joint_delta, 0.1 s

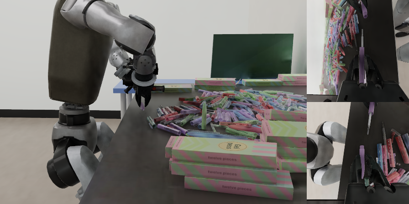R joints -67 -48 79 -39 56 52 7, 139 7 33, -8 53 -84, 99 15 -1, 11. L joints 16 97 -49 -41 15 6 24, 140 131 34, 58 -55 -60, -72 1 -70, 11. Camera 231 -988 258, -6 97 -22, 100 6 -1

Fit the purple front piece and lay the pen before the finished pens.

R515522466501567536430489 L500500500500500500500489
